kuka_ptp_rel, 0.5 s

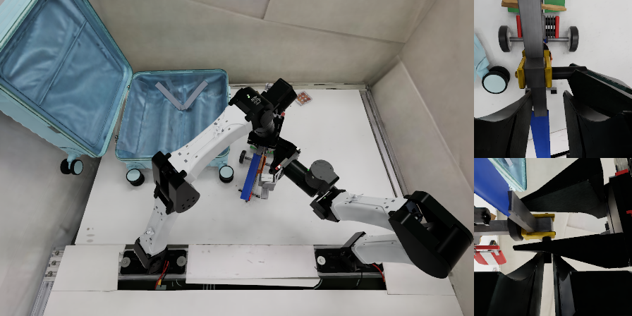R joints 39 78 21 59 -5 -91, 321 -77 211, 72 69 4, -5 -1 100, 10. L joints -50 124 136 -77 -8 -28, 311 -43 201, 37 -21 -91, -35 -93 7, 35. Camera -115 39 850, 51 0 -86, -1 -100 -1

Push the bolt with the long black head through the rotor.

R: PTP_REL {A1 0.07, A2 0.02, A3 0.05, A4 -0.03, A5 0.12, A6 0.00}
R: GRIP(0.0)
L: PTP_REL {A1 -1.40, A2 0.37, A3 7.63, A4 -7.59, A5 -0.55, A6 -1.25}
L: GRIP(36.1)
